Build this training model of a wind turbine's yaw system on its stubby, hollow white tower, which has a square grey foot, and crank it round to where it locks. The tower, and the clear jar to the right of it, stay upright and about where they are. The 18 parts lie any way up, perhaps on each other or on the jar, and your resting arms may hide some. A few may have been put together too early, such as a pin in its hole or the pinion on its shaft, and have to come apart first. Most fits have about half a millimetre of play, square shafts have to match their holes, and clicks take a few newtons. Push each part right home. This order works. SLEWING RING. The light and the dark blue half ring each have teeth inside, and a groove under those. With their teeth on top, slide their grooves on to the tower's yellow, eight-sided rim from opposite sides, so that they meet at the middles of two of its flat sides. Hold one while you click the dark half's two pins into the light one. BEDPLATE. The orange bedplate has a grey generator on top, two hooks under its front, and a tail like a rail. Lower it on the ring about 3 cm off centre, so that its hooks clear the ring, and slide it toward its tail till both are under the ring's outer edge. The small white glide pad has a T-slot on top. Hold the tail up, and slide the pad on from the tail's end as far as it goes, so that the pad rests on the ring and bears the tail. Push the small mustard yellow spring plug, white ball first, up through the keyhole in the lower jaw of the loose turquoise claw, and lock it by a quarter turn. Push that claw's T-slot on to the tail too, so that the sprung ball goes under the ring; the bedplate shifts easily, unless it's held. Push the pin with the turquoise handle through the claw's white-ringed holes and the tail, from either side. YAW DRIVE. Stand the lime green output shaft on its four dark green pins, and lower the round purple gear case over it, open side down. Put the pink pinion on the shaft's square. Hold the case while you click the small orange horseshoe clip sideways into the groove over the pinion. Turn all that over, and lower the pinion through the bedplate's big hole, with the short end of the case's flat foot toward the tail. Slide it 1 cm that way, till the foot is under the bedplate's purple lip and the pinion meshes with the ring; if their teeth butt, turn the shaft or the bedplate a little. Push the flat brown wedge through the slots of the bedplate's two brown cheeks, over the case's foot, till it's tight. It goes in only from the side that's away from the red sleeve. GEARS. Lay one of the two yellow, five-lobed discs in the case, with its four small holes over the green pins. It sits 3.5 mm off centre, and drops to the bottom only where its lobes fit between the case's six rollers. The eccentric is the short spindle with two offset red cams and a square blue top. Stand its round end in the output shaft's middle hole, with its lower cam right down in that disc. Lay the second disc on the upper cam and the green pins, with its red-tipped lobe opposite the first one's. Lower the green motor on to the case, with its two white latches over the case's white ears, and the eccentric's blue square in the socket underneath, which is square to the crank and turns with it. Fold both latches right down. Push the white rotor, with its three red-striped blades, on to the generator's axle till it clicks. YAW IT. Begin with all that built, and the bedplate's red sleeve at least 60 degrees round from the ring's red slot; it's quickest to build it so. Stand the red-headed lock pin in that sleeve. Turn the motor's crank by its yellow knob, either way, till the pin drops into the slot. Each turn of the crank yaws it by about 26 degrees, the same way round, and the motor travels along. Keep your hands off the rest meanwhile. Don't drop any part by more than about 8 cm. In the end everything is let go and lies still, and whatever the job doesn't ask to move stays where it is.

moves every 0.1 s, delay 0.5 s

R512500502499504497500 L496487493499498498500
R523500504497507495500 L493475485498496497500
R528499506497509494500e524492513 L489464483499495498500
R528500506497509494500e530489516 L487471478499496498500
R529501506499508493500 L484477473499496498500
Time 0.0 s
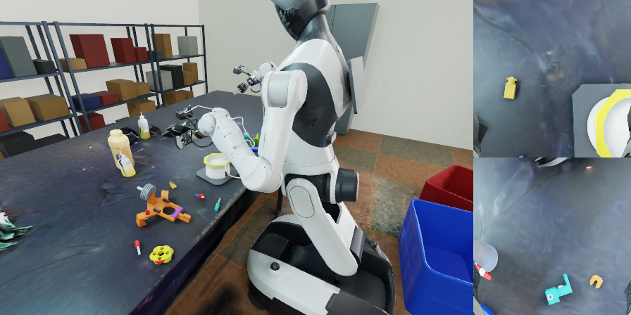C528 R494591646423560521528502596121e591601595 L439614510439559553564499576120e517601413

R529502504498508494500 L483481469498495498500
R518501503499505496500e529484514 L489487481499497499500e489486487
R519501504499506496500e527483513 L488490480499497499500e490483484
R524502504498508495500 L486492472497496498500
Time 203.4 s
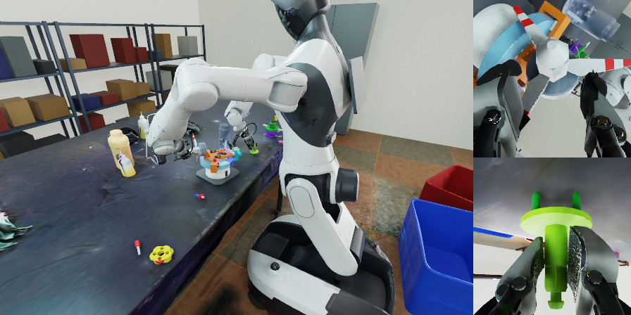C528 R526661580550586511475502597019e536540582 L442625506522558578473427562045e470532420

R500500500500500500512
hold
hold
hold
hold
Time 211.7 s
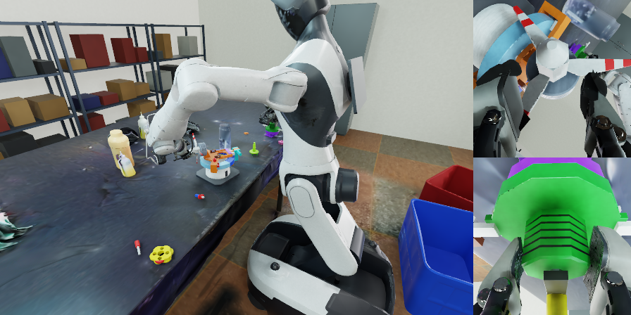C528 R564652656518596520426500567050e595529621 L442625506522558578473427562046e470532420

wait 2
R500496500
R500492500
R500485500
R500480500
R499486501
R499494501
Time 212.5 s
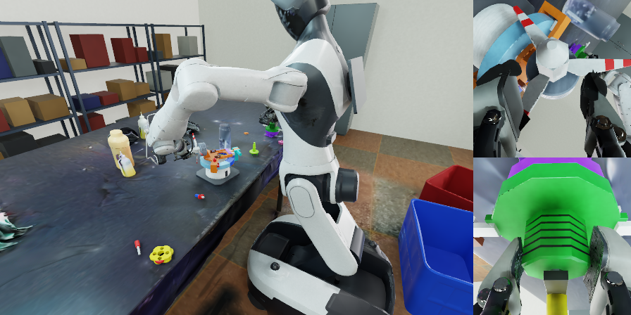C528 R564652656518596520426500567050e596529621 L442625506522558578473427562046e470532420

hold
hold
hold
hold
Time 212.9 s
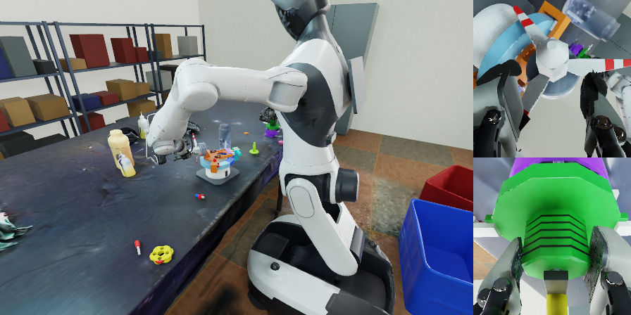C528 R564646656519596520426501567050e598526620 L442625506522558578473427562046e470532420

R487486492500499500490
R474472484
R463478482500496501490
R464492483500494501490
R468502480500494500490
R480502487500496500490
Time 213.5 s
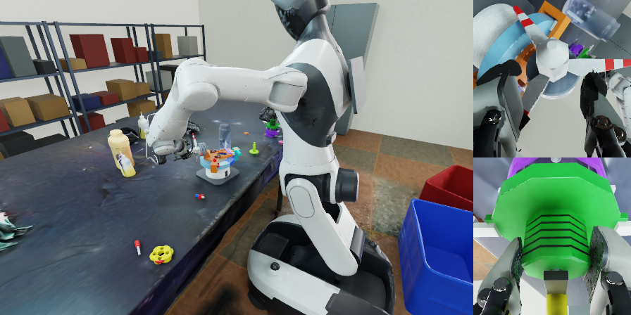C528 R564645655519596519426501568050e598525620 L442625506522558578473427562046e470532420

R480505487500496500490
R475510485500495500490
R468512481500494500490
R481508488500497499490
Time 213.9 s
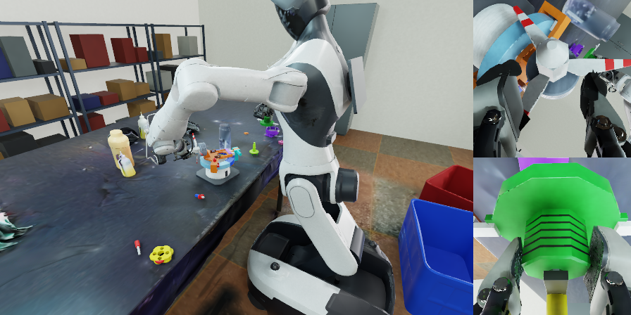C528 R551639649517596520423500564050e592521618 L442625506522558578473427562046e470532420

R482511488500497499490
R477516487501495500490
R474518483500494500490
R483513488500496500490
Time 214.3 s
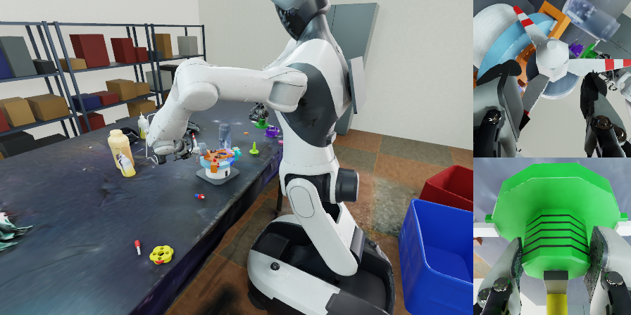C528 R542641643516596521419500559050e584522617 L442625506522558578473427562046e470532420

R488514493e490514499
R491516494e492516500
R492516494
R494513495
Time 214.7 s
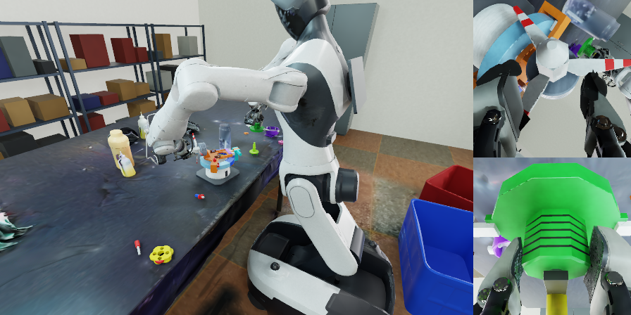C528 R534646638515596522416500555050e575526615 L442625506522558578473427562046e470532420

R494510497
R495508497
R495507497
R496507497500499500490
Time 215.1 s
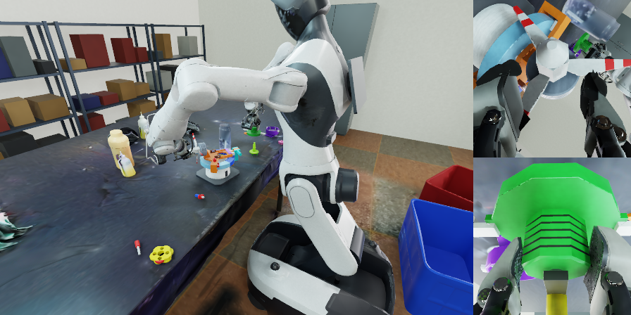C528 R529651635514596523415500553050e570530614 L442625506522558578473427562046e470532420

R496508497
R495507497
R496504498
R498502498
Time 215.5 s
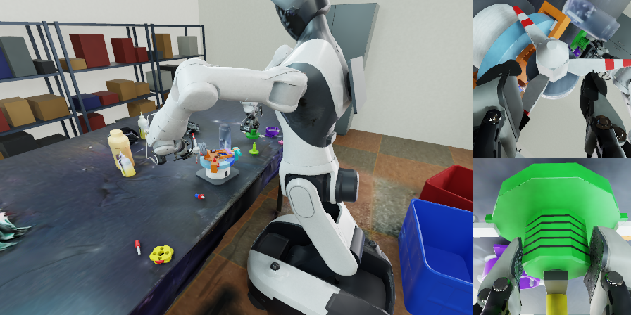C528 R527655634515596523415500553050e568533614 L442625506522558578473427562046e470532420

hold
hold
hold
hold
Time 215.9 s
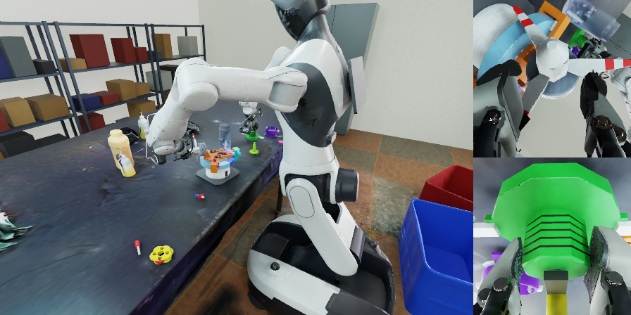C528 R526657633515596523415501552050e566535613 L442625506522558578473427562046e470532420

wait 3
R499504500
R500508500
R500509501
R500508501
R499506501
R500505501
R500505502
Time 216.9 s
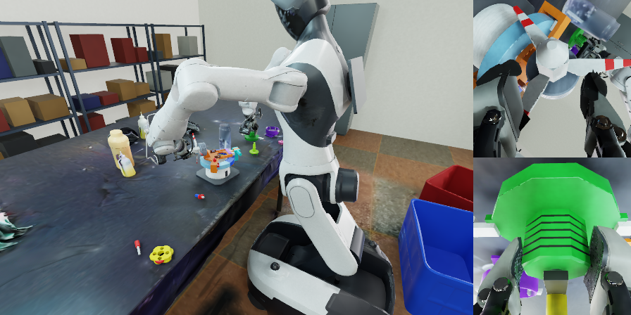C528 R526659632514596523415500552050e565536613 L442625506522558578473427562046e470532420

R500504501
R500503501
R499502501
hold
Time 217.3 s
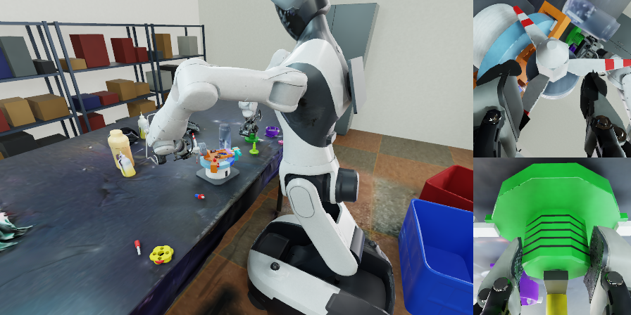C528 R526662632514596523415501552050e564539613 L442625506522558578473427562046e470532420

hold
hold
hold
R500499501500499500514
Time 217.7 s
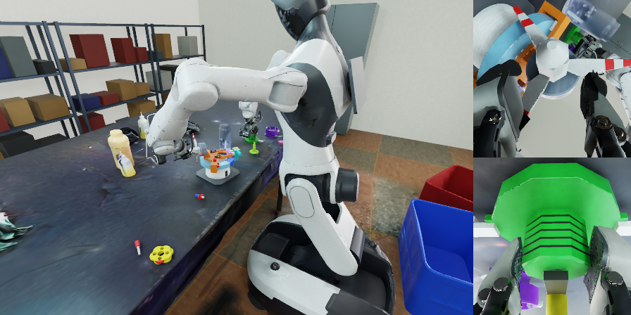C528 R526663632515596523415501552050e564540612 L442625506522558578473427562046e470532420

R500500501500499500514
R501500501500500500512
R501500500
hold
hold
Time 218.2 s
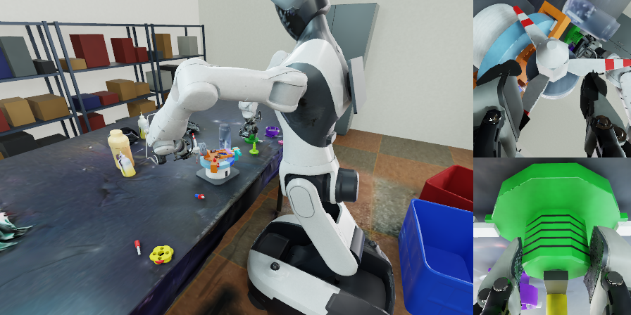C528 R526664632514596523414500552051e564540612 L442625506522558578473427562046e470532420

hold
R499493499
R498487497
R496474495
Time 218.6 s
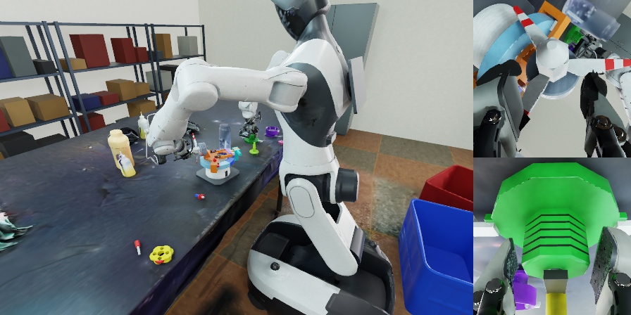C528 R525663632514596523414500551063e564540612 L442625506522558578473427562046e470532420

R495466493
R495476496
R497491498
hold
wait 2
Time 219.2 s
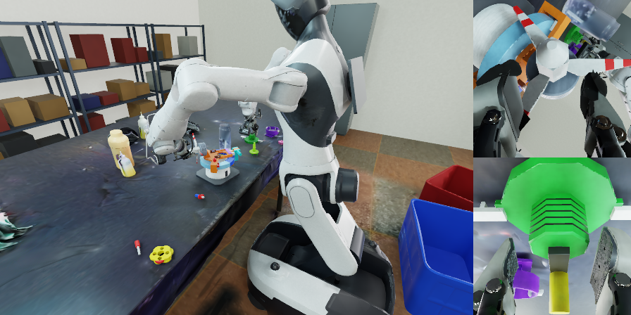C528 R525657631515596523414501552063e565536613 L442625506522558578473427562046e470532420

hold
R503489502496495499540 L493494488
R507478504493491499540 L486487476
R505478506494492500540 L483488476
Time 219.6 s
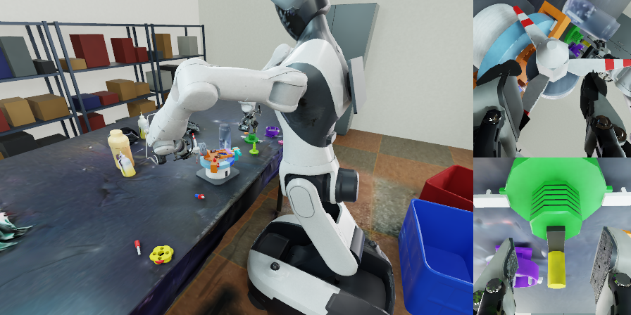C528 R524653630514596523414500551063e566532613 L442625506522558578473427562046e471532420

R510484509494492500527 L480491479
R517487514493490500515 L476492477
R517490515494492500505 L476494479
R517492514494492500500 L476495479e501508496
R519494516492490500500e518495504 L475494477e500510498
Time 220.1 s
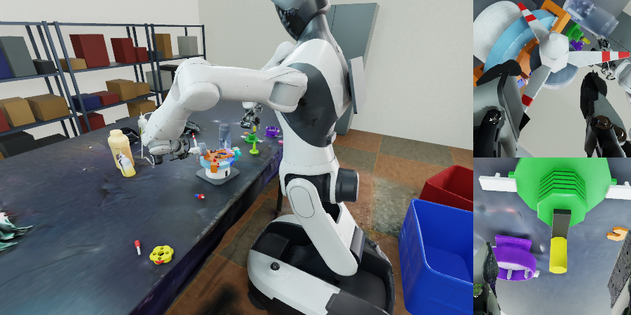C528 R526649631514597519411504545093e569529614 L440623502523558578473427562046e471532418

R517495516494493501500e511492501 L476495480
R521496520494492500500 L488498490
R526497522492488501500 L497499498
R519499516495493500500
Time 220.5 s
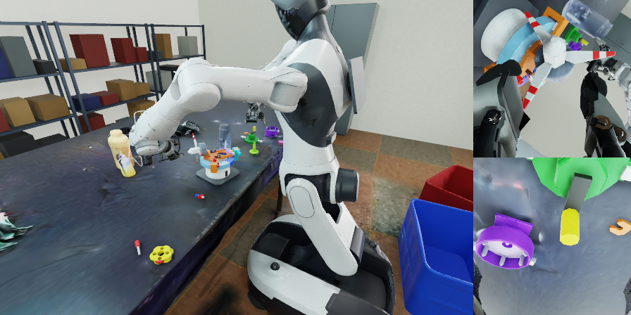C528 R532643636513599511405509531120e580527617 L431619493523558578473427562046e472532417

R518500515495493501500e497493497
R522501518492488502500e493493497
R534503527492487500500
R532506525492487501500
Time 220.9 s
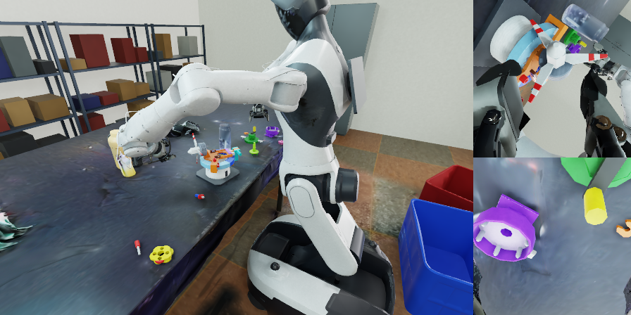C528 R540641642511599502402511515120e585525618 L425617487522558578472427562046e472535417

R521506515495493500500
R519508512496494500500
R516510511494492502500
R520511513495493501500
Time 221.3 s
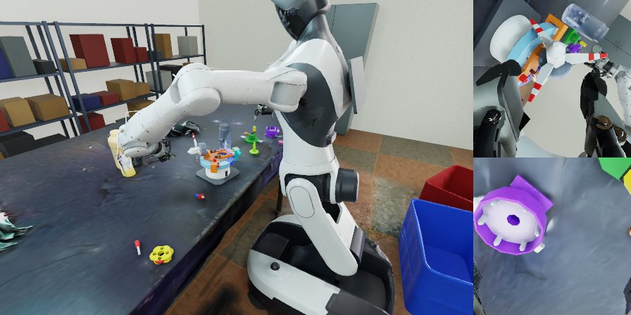C528 R548642649508599492400508499120e588525619 L425617487522558578472427562046e472535417

R514508508497496500500
R509509503497496500500
R507511501497495501500
R507511501498496501500
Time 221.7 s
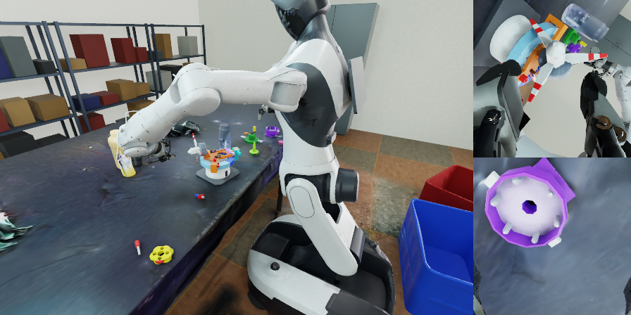C528 R554643654508599486401506486120e588527619 L425617487522558578472427562046e472535417

R506509501498497501500
R505507501498497500500
R505507501498497500500
R504507501498497500500
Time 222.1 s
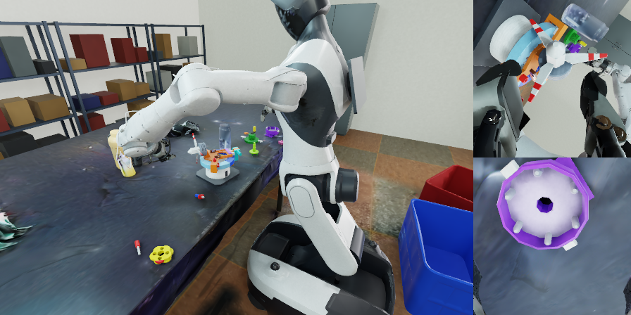C528 R560647658507598480403502477120e588533621 L425617487522558578472427562046e472535417

R504507500498497500500
R503505500
R501502500
hold
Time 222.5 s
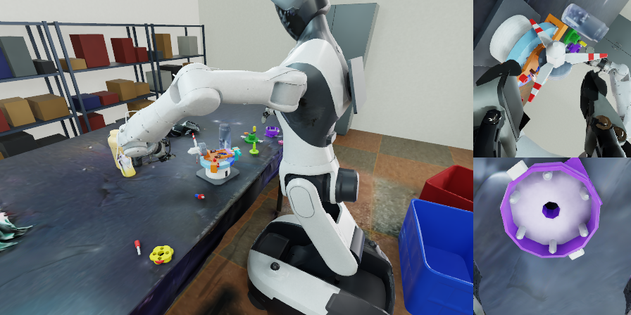C528 R562651658506597478404500473120e588536621 L425617487522558578472427562046e472535417

hold
hold
R500506498
R501512497
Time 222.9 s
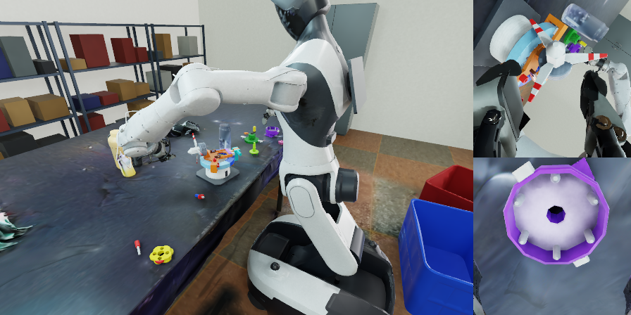C528 R563653658507597476405499470120e587539621 L425617487522558578472427562046e472535417

R501516495
R501515496
R501513496
R501511497
R500509497
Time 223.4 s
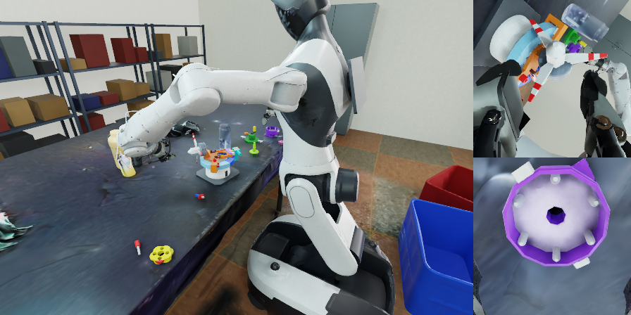C528 R563654658507597476405499470120e587540621 L425617487522558578472427562046e472535417

R500507498
R500505499
R500505499
R499506499
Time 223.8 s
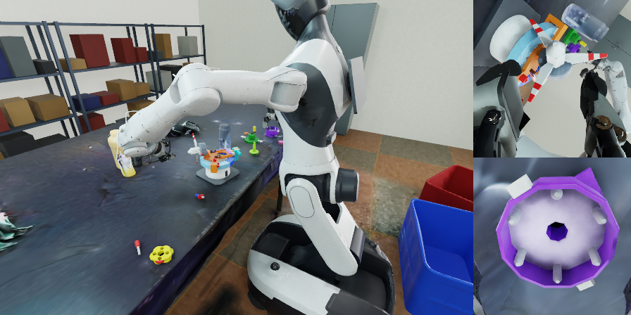C528 R564659656507597476405499470120e586543621 L425617487522558578472427562046e472535417

R499505499
R500503499
R500501500500500500460
R499501500500500500460
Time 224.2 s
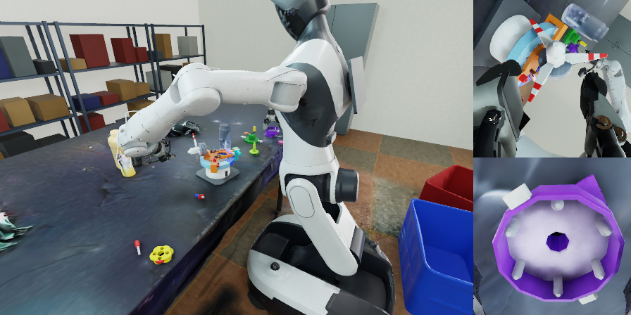C528 R564662656507597476405499470120e585545621 L425617487522558578472427562046e472535417

R499501500500500500460
R499501499500500500460
R500501499500500500460
R500500499500500500460
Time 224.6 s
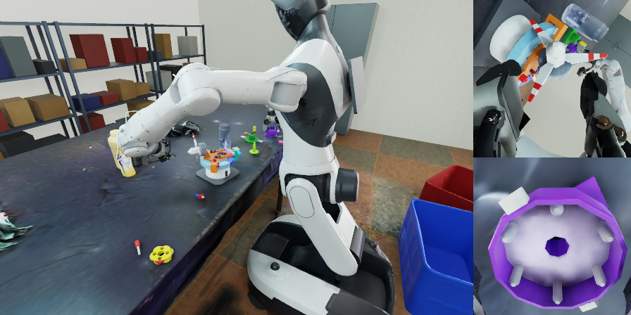C528 R564663655507597476405499469114e585546621 L425617487522558578472427562046e472535417

hold
hold
hold
hold
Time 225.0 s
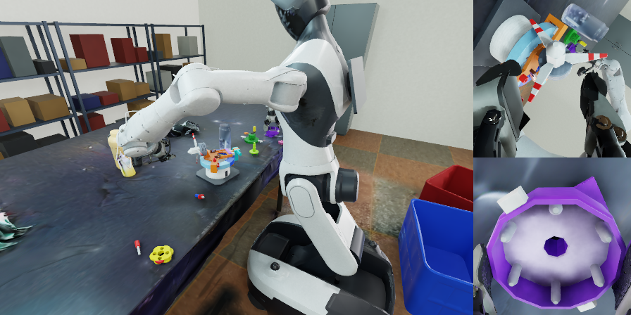C528 R564664656507597476405500469101e585546621 L425617487522558578472427562046e472535417

R500497500 L509490509505502500540
R500494500 L517480517510504499540
R500493501 L518478517511504499530
R501488502 L517477516511504500512
R501484502 L519474516512504500500
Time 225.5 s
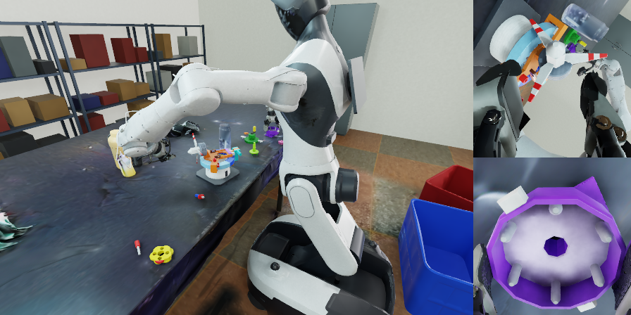C528 R564664655507597476405499469101e585546621 L425617487522558578472427562046e472535416

R500484503 L517476515511504500500
R490474491500499506490 L520475519513504500500
R481463480500497510490 L524471525516505500500
R475465476499497511490 L523478527515505499500e500511499
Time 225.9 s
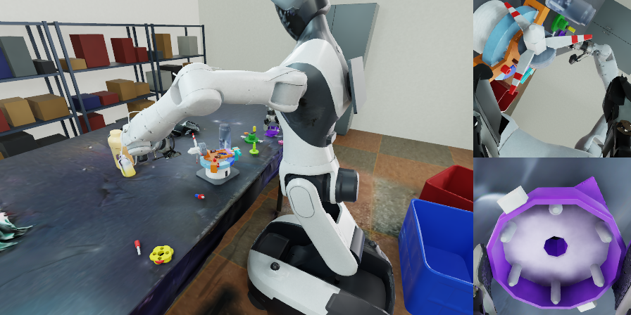C528 R564662655507597475405499469101e586544621 L430611492526548583475420554086e473534414

R474474476500497510490 L519489527513504499500e496514504
R478481476500498509490 L517494526512503499500
R477483475500497509490e521488498 L511498516506502499500
R477484476500497509490 L505500505
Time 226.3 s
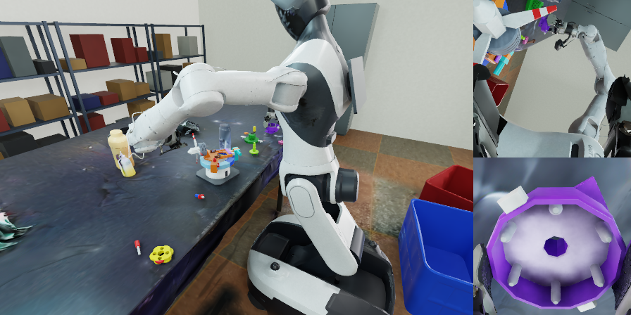C528 R562654652504597476405496468101e589537621 L438600500531533589478411540088e474535412

R475484474500498509490
R475484475501498509490
R475485474501497509490
R475485474501497509490
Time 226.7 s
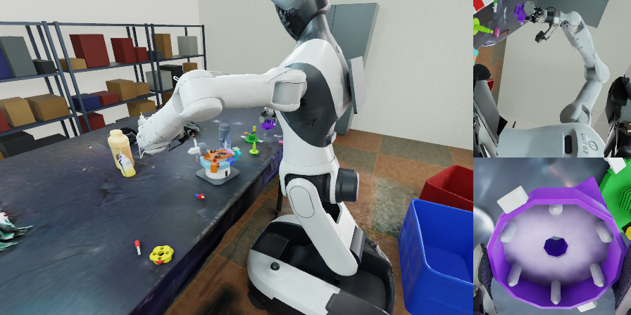C528 R553645642492597475408483464101e598526620 L444595510536517592480405525088e473538414

R475486473500498508490
R475486473500498508490
R475487474501497509490
R476487473501497509490
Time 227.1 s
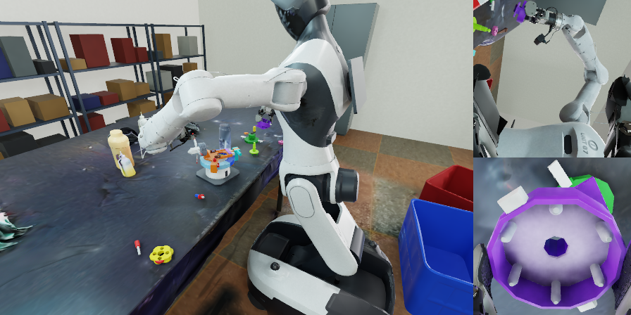C528 R543640632482595476412473460101e604523619 L445595511536516592479405525088e473539414

R476487473501498509490
R475487473501498508490
R475488473501498508490
R476489473502497508490e500505502
